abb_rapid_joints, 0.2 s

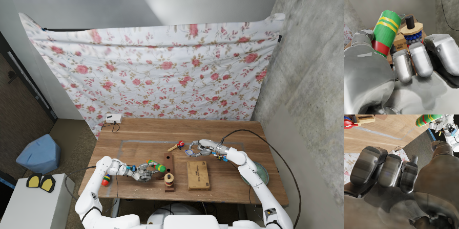R joints -47 -55 -8 -118 16 -1 37, 481 -66 327, -21 74 -64, -97 -24 4, 36, tips -60 -139 235, -56 -184 235, -29 -144 135, -8 -146 131, 11 -151 124. L joints 25 61 40 -77 -116 80 -6, 452 153 184, 10 -93 36, -43 -37 -83, 34, tips -68 146 223, -72 195 225, -32 151 125, -12 153 123, 9 160 116. Camera -103 62 1332, 67 0 -75, 0 -100 0
T_ROB_R: MoveAbsJ [-47.1,-54.8,-7.6,-118.1,16.2,-0.7,36.8], vmax, fine, tool0;
T_ROB_R: g_MoveTo 36.1;
T_ROB_R: Set_thumb [-59.7,-139.4,234.9];
T_ROB_R: Set_index [-56.0,-183.7,235.1];
T_ROB_R: Set_middle [-29.0,-143.6,134.6];
T_ROB_R: Set_ring [-7.7,-146.0,130.7];
T_ROB_R: Set_little [11.2,-151.4,124.0];
T_ROB_L: MoveAbsJ [24.9,61.0,39.6,-77.1,-115.8,79.7,-6.1], vmax, fine, tool0;
T_ROB_L: g_MoveTo 34.1;
T_ROB_L: Set_thumb [-68.0,145.9,223.2];
T_ROB_L: Set_index [-72.1,195.0,224.9];
T_ROB_L: Set_middle [-31.8,150.9,125.4];
T_ROB_L: Set_ring [-11.9,153.3,122.9];
T_ROB_L: Set_little [8.8,160.2,115.8];

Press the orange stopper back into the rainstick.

T_ROB_R: g_MoveTo 38.0;
T_ROB_R: Set_thumb [-59.4,-140.0,234.8];
T_ROB_R: Set_index [-55.7,-183.0,235.0];
T_ROB_R: Set_middle [-29.0,-143.7,134.5];
T_ROB_L: MoveAbsJ [7.2,59.1,58.4,-71.6,-91.1,80.2,-29.8], vmax, fine, tool0;
T_ROB_L: g_MoveTo 0.0;
T_ROB_L: Set_index [-72.1,194.9,224.9];
